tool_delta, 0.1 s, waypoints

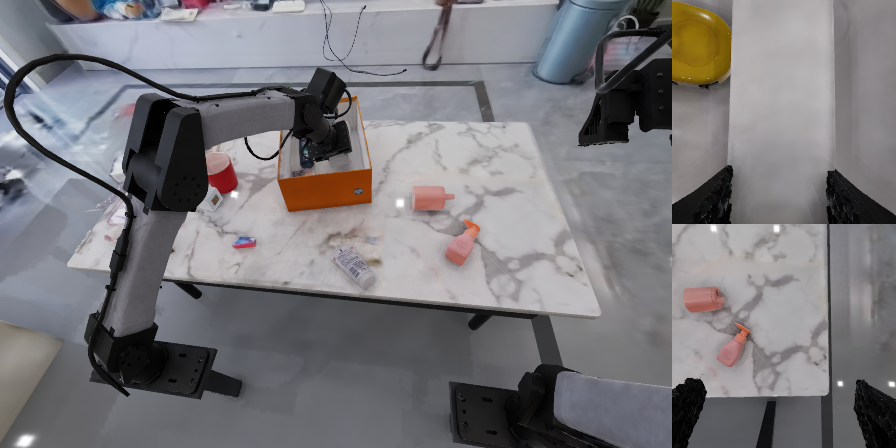R 326 245 277, 8 89 45, 99 -1 -16, 94. L -35 506 586, 26 85 47, 96 -29 0, 48. Camera 552, -7 81 58, 100 8 0

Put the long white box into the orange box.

R500500500 L508506503496504500458
